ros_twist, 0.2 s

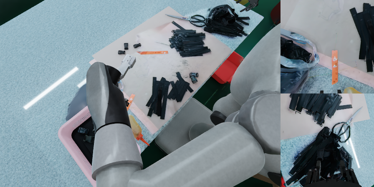R 292 -499 172, 46 37 -81, 88 -29 37, 45. L 373 330 105, 6 -11 -99, -93 -36 -1, 32. Camera 126 444 795, 28 -28 -92, -71 -70 0

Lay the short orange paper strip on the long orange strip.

right_twist: {linear: {x: 0.000, y: 0.000, z: 0.000}, angular: {x: 0.00, y: 0.00, z: 0.00}}
right_gripper: {position: 0.046}
left_twist: {linear: {x: -0.015, y: -0.042, z: -0.101}, angular: {x: -0.05, y: -0.01, z: -0.09}}
left_gripper: {position: 0.032}
